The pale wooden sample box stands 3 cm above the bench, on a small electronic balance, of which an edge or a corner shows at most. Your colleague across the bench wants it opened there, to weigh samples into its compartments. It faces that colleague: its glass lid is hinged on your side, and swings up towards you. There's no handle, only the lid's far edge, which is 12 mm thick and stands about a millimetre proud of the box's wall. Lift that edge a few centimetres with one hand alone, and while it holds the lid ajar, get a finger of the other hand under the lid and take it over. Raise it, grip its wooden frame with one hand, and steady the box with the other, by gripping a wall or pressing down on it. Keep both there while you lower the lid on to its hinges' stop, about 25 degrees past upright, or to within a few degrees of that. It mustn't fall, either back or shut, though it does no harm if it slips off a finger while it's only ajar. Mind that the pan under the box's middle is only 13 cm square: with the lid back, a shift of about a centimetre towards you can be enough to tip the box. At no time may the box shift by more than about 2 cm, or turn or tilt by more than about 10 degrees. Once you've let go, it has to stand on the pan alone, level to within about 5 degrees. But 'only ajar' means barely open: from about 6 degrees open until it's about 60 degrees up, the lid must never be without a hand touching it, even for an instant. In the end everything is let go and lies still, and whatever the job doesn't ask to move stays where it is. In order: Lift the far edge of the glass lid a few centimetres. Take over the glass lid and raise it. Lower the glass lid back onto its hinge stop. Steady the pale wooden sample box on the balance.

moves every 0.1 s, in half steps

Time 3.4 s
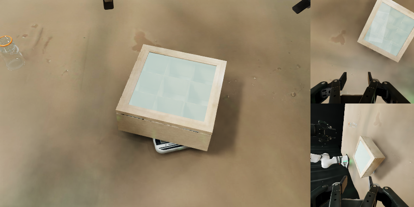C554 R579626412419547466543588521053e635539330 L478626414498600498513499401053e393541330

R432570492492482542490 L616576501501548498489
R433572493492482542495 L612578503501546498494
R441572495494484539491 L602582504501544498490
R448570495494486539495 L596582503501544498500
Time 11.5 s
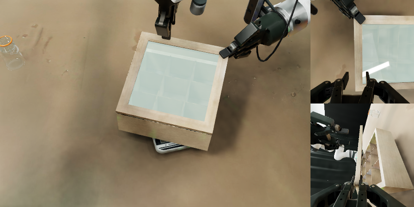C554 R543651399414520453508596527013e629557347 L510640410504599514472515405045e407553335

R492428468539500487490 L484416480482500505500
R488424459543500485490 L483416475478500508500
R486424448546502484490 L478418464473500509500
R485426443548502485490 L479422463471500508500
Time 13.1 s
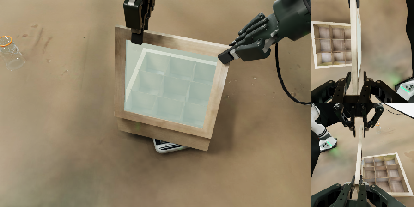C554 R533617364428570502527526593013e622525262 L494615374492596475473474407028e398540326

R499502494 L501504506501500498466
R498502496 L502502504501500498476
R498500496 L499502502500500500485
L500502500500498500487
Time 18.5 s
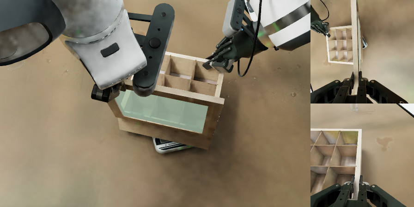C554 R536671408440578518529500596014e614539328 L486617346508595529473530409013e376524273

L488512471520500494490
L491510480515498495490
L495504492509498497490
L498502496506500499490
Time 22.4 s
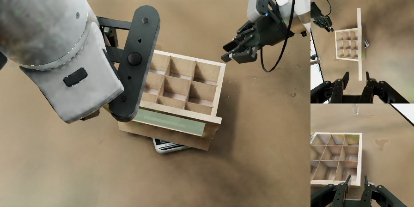C554 R547657405439578518528500596035e618531314 L482602334511591539474540412044e365527258

hold
hold
hold
hold
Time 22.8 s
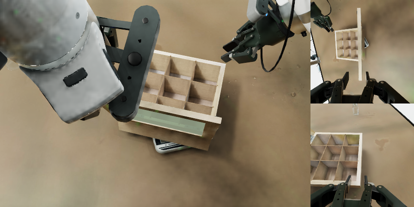C554 R547658405439578518528500596035e618531314 L482602334511591539474540412044e365527258

done
